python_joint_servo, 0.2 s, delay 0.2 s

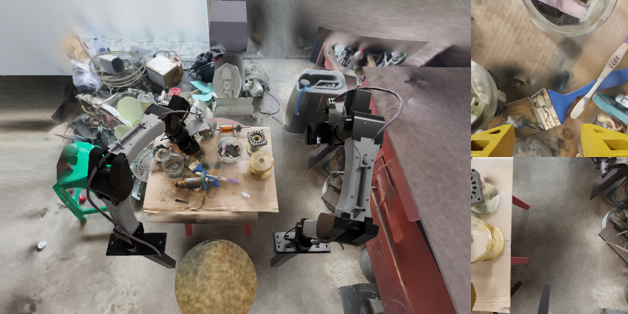R joints -13 76 99 -84 -6 -11, 273 -350 322, 48 1 -88, 1 -100 -1, 94. L joints -24 105 90 -60 18 36, 346 104 151, 10 -37 -92, -89 -46 9, 42. Camera -184 -35 988, 50 -3 -87, -1 -100 2
right.servo_j([-0.219, 1.333, 1.720, -1.469, -0.112, -0.194])
right.gripper.move(0.094)
left.servo_j([-0.411, 1.836, 1.567, -1.050, 0.313, 0.627])
left.gripper.move(0.042)

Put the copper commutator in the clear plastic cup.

left.servo_j([-0.469, 1.864, 1.504, -0.813, 0.440, 0.392])
